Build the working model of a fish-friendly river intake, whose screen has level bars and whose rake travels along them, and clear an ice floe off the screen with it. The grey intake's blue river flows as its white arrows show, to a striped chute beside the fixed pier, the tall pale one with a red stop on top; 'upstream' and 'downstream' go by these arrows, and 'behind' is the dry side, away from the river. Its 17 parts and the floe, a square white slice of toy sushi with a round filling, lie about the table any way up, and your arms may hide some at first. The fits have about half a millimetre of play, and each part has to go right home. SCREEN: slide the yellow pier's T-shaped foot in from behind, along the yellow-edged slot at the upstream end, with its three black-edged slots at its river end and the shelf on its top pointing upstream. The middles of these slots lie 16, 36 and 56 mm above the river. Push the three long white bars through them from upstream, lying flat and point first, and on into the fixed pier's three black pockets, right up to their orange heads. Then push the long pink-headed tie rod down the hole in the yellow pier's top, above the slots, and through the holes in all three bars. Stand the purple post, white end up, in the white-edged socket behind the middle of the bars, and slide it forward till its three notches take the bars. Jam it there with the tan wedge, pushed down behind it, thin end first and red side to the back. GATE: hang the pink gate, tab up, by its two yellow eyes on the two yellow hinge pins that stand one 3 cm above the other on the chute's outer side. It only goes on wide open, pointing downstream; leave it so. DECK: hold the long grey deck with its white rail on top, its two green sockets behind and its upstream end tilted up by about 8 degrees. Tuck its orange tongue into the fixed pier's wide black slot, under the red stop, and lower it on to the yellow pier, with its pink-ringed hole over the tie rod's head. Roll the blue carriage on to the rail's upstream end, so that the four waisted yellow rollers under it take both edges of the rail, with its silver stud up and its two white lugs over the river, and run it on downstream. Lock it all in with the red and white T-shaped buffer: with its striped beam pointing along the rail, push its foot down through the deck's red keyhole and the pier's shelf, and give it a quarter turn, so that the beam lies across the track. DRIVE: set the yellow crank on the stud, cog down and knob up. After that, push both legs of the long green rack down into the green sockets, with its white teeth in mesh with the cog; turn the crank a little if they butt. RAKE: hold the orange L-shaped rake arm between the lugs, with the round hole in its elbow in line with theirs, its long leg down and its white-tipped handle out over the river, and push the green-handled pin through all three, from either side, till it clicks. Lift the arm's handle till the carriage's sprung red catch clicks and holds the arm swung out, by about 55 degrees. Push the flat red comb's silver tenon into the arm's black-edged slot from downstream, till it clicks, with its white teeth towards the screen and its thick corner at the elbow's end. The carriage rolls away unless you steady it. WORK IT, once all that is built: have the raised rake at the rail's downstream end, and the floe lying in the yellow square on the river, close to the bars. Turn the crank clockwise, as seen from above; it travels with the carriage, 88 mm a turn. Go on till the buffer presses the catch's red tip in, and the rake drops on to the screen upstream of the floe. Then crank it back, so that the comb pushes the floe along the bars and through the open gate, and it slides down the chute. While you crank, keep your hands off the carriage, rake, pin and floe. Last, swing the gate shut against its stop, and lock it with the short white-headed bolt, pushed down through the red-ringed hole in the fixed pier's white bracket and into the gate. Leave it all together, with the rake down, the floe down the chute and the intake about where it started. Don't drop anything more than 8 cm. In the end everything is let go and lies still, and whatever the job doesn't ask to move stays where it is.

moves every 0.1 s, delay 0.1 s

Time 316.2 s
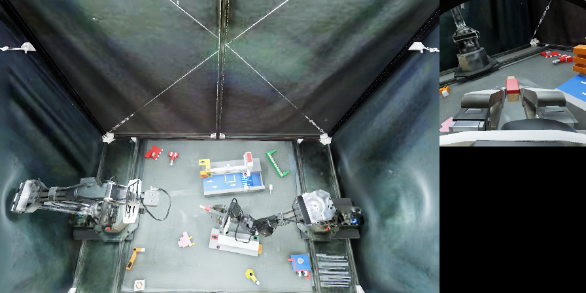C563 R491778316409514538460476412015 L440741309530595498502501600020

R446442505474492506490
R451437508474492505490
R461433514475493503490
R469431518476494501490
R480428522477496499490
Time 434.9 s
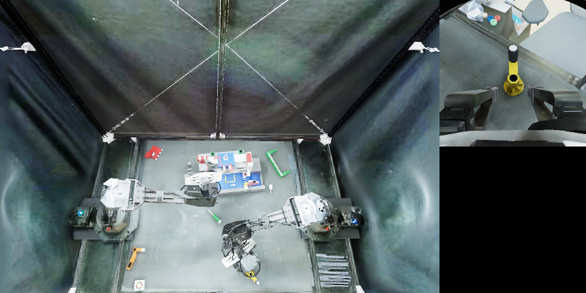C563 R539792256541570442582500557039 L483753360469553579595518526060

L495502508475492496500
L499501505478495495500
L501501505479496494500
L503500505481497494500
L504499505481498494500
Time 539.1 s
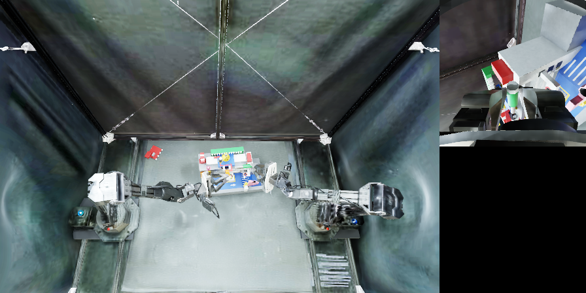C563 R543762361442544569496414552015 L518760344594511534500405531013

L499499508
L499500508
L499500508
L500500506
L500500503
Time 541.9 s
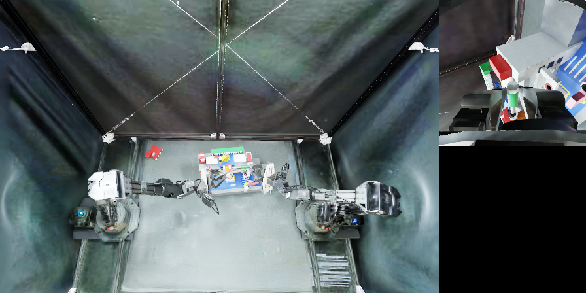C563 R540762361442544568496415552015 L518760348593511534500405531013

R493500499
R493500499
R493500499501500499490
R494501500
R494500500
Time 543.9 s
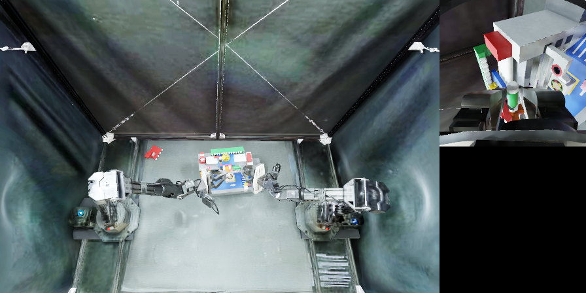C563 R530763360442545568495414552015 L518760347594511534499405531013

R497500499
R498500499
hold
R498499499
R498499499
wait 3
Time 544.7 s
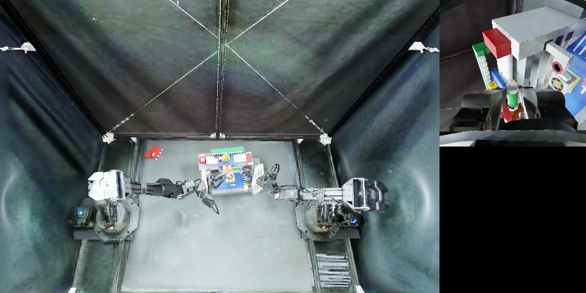C563 R529763360442545568495415552015 L518760347594511534500405531013

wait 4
R498500500
R498499500
hold
hold
R493500500
R492500500
R492500499
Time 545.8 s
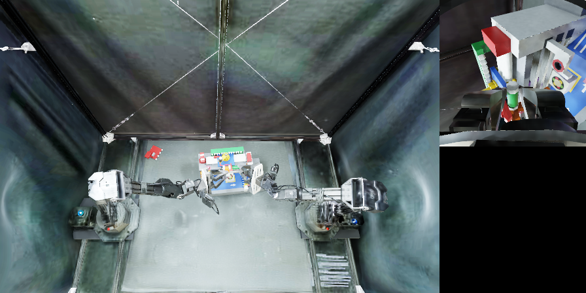C563 R528763360442545568496415552015 L518760348593511534500405531013

R494499499
R495498499
R496498499
R496499499
R496499499
R496499499
R496499499
R496499499
R495499499
R495499499
R495499499
R495499499
R495499499
R496498499
R496499499
R500500500500500500490 L502499500
hold
R501500499
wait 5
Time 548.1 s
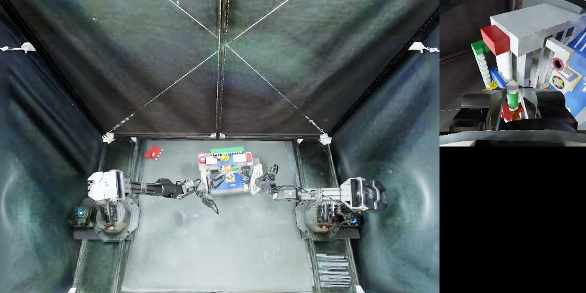C563 R528763360443545569497415553015 L517760347593511534500405531013

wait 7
R501500500500500500514
R501500500500500500512
R501500500500500500510
R502501502
R502502502
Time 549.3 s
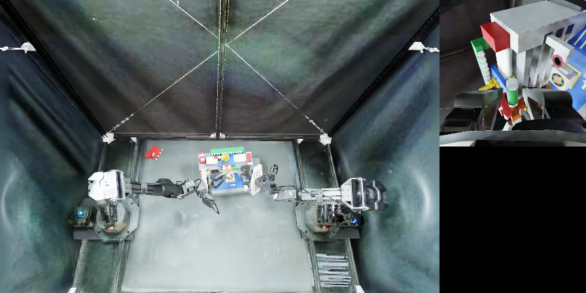C563 R528762359442545568496415553025 L518760348594511534500405531013

R502502502
R508498496
R513494489
R516491484
R516490482
R520488483
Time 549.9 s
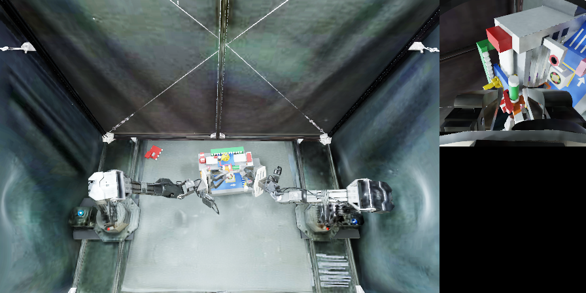C563 R532759356442545569497415553025 L518760348594511534500405531013

R524487483
R522490485
R518493487
R510498492
R505502496
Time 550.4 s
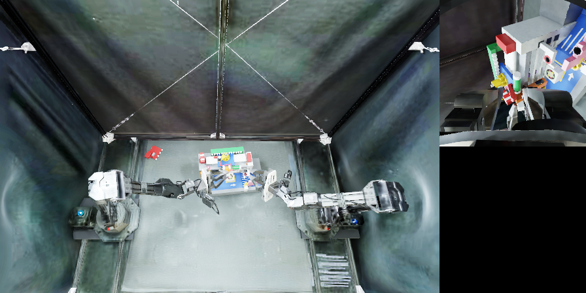C563 R540754350442544569498415553025 L518760348594511534500405531013

R502504499
R501504499
R500503499
R500503499
R500503499
R500503500
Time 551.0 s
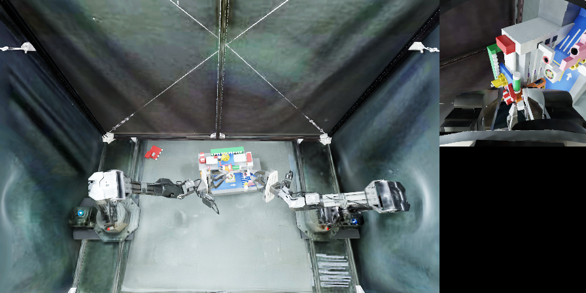C563 R541753349443545569498415553025 L518760348594511534500405531013

R500502500
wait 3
L501500500
L503500500
L505500500499500500490
L507500500498500500490
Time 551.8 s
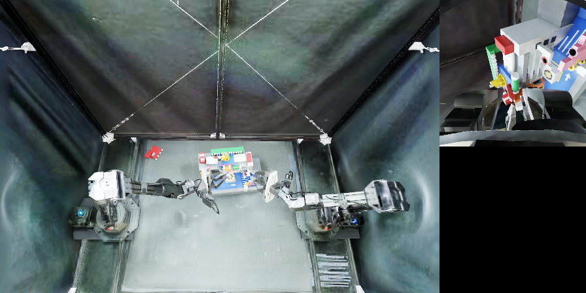C563 R541754349443545569497415553025 L518760348593511534499405531013

L508499501495500499490
L509499501493500499490
L507498501495500500490
L506498501494501500490
L507495502493501499490
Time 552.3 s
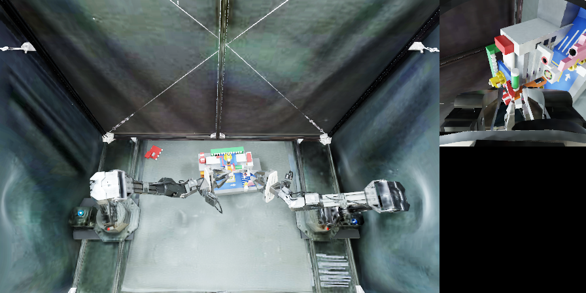C563 R541754349443545569497415553025 L521760348594512533499407538013

L506494502493500499490
L506493502492500498490
L506491503489500498490
L504492502492500498490
L504492502490501499490
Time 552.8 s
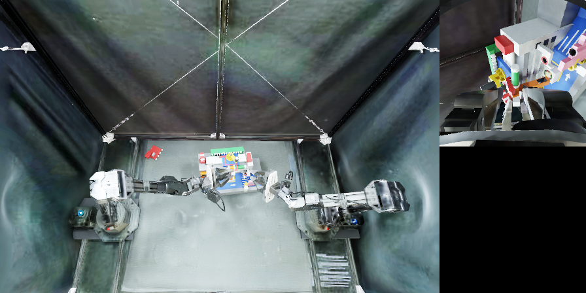C563 R541754349443545568497415553025 L523758349594515532497413549013

L504491503487501498490
L504491504484501498490
L504491504483501498490
L503490504482501498490
L502492504482501498490
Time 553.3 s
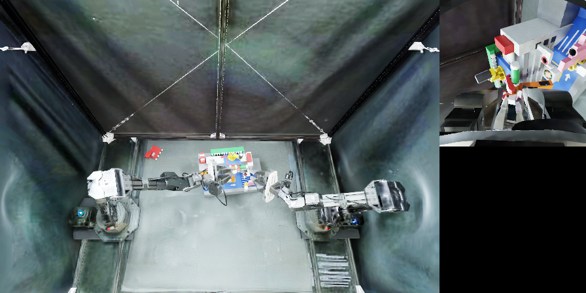C563 R541754349443545568497415553025 L525756350594519527495428569013

L501491504482501498490
L501493504483501499490
L500493504483501499490
L499493504483501499490
L499493504483501499490
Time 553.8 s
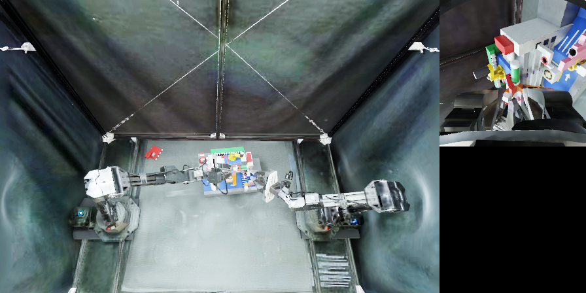C563 R541754349443545568497415553025 L525754353595524521492453588013

L499495504484502499490
L500497503484502499490
L500498504484502499490
L500499503485502499490
L501498503486502499490
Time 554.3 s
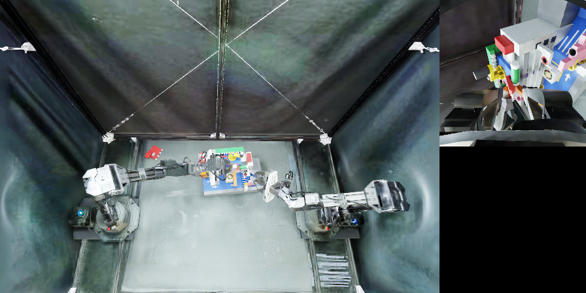C563 R541754349443545568497415553025 L525753356596526514491482598013

L501499503486502499490
L501499503486502499490
L501500503487502499490
L501499502488502499490
L501499502491501499490
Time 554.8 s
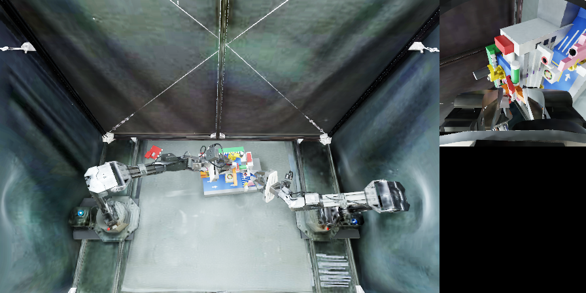C563 R541754349443545568497415553025 L525753359596526507491508599013

L501500502493501500490
L501499502
hold
hold
hold
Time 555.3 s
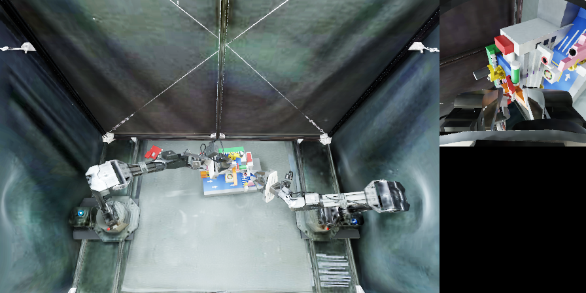C563 R541754349443545568497415553025 L524753360596526504492517598013

hold
hold
hold
hold
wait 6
L499500497505500500490
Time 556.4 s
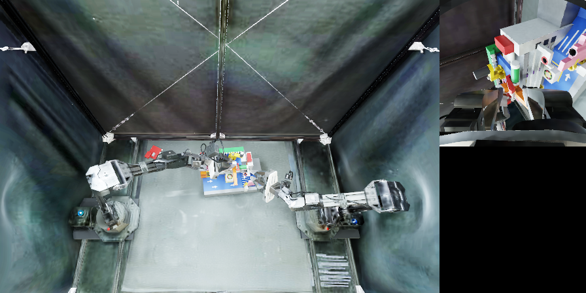C563 R541754349443545568497415553025 L525753360596526504492516598013

L499501494509500501490
L498501494509499501490
L496501493511499502490
L496501492515499502490
L497502492516500502490
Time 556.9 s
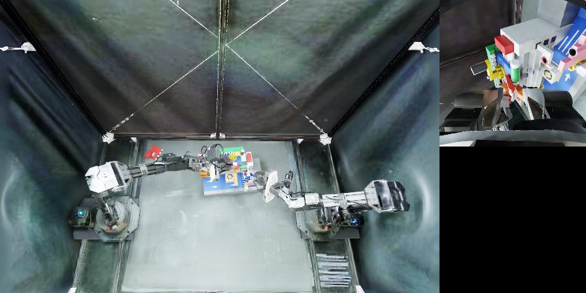C563 R541754349443545568497415553025 L525753358596527508492500600013

L496501493515499502490
L496502493513499502490
L497501493513499502490
L496503494511499502490
L497502494510500501490
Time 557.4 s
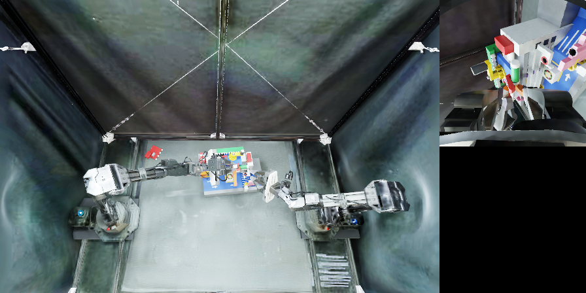C563 R541754349443545568497415553025 L526753355595527514493475596013

L496502495508500501490
L496503495507500501490
L498501498506499501490
L499500500505499500490
L499500500504500500490
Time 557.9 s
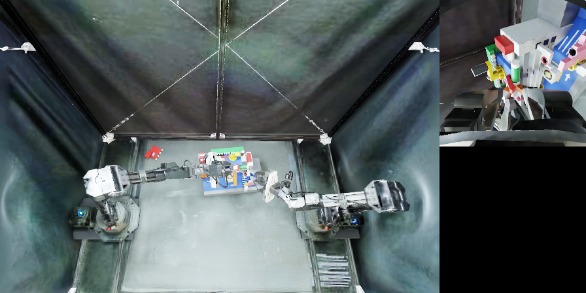C563 R541754349443545568497415553025 L526753354595526518492464593013

L500500500500500500490
hold
hold
hold
hold
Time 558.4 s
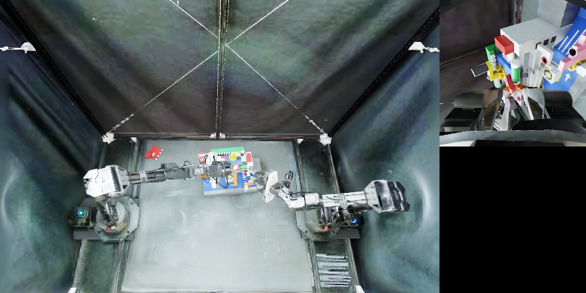C563 R541754349443545568497415553025 L526753354595526519492463592013

L500499500501500500514
L500499500501500500510
L500500500500500500508
hold
hold
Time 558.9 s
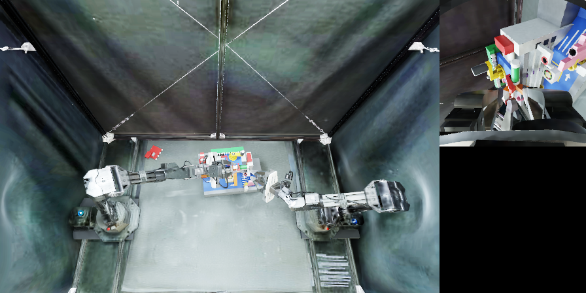C563 R541754349443545568497415553025 L526753354595526519492462592023

hold
R491494493502493501500 L490497497
R482489487503487502500 L480494496
R469478473507477503500 L475488493
R462469464509470503500 L474482494500501499500
R461463454512466503500 L472473495500501500508
R465462449513465503500 L469466497500500501508
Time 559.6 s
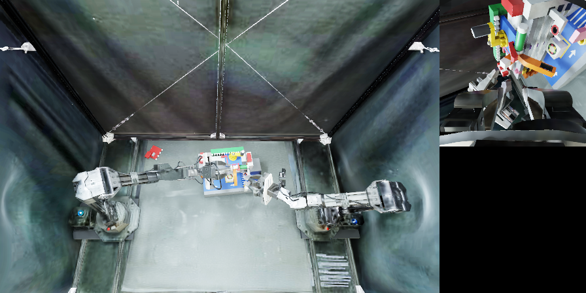C563 R531748339424539552484411543025 L519748351595525517493463593024

R472464447514465503500 L464477521507493508511
R478466443516464502500 L460492546513486514507
R486470443518465500500 L457509563515481519507
R492473444519466499500 L457516566515480521500
R500478446519467498500 L458519561513482522500
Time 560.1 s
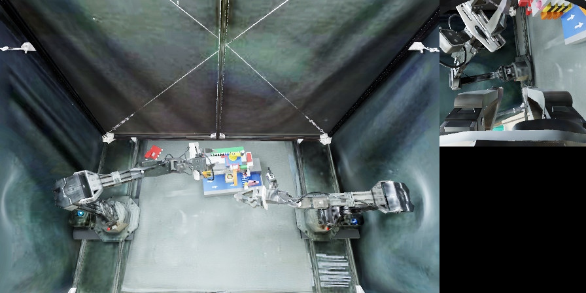C563 R522737316406532515470405509025 L504743365586536535486450586038

R505482448519467498500 L458518555512483522500
R512487452521468496500 L458520549508485522500
R517491457521470496500 L458522544506487522500
R522495464523471495500 L452528542502487525500
R526500468524472493500 L446532540501487529500
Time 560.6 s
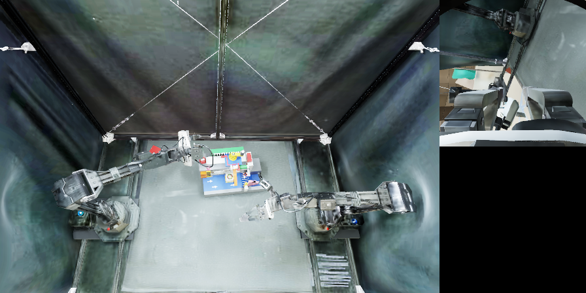C563 R527734295411540480469412464025 L487751385561554558490432573039

R530503476525473492500 L440535534497489532500
R533505481525473491500 L437536529494491533500
R537508491526475490500 L434538520489493534500
R539509499526477489500 L432539513486495534500
R542510508527479487500 L433537503481498533500
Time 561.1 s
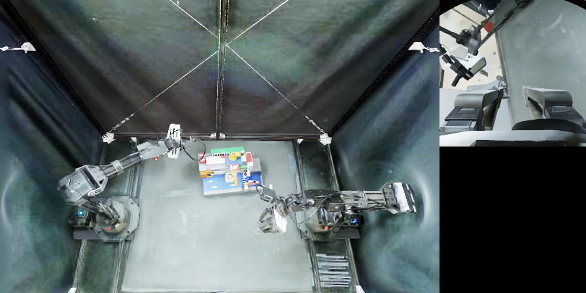C563 R543740288430564468480440423025 L462765398521578559515438577039

R543509516527481486500 L435535496478500531500
R547506524527483484500 L439533487474503528500
R549504530528485483500 L441532481472504525500
R546499532525488484500 L449533479472505519500
R542496532522491484500 L455536479473505516500
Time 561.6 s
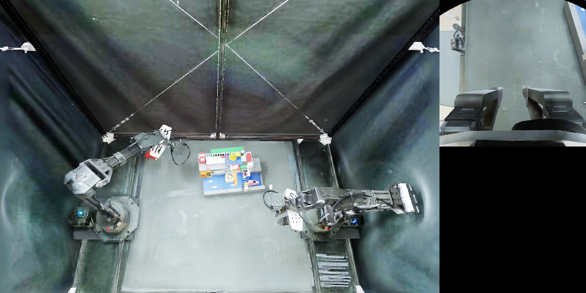C563 R564746299456589486494482402025 L436779393485595528539480590039

R531494525516495488500 L469535487483503509500
R523493519511497492500 L481535494491501504500
R511494508505498496500 L490525497496500502500
R503494502 L492515496497500502500
R499496498 L493508495498500502500
